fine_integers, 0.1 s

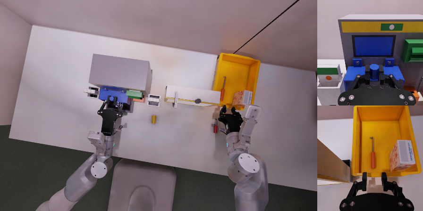R 659 -321 129, 72 -5 -69, -8 -100 0, 29. L 633 139 169, 100 0 2, 0 -100 0, 16. Camera 605 -44 812, 5 1 -100, 14 -99 0
65856,-32138,12875,28620,-1160,12215,2871,63315,13931,16934,21960,81,22466,1586

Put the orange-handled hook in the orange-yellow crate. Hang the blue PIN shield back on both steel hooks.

61571,-32066,13565,28651,-1097,12164,3014,63317,13929,16941,21965,85,22461,96
